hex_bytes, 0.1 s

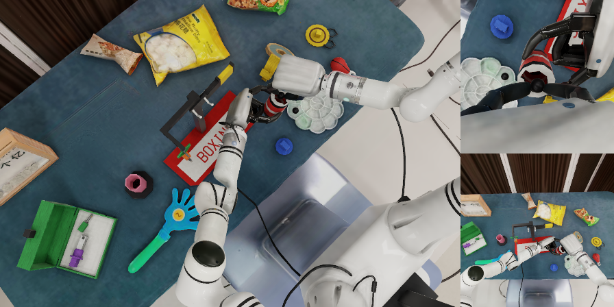R 135 885 320, -18 98 -8, -94 -15 30, 16, tips 2 103 114, -13 119 145, -18 69 92, -34 75 80, -51 77 69. L 127 933 309, 96 20 20, -22 13 97, 50, tips 0 92 125, 16 136 147, 20 69 88, 37 74 78, 53 77 69. Camera 1052, 1 98 19, 100 -1 0

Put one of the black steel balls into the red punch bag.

8048027FF800800800FFF800800800800800800800800800800800800800800800800800800800800800FFF800800800800800800800800800800800800800800800
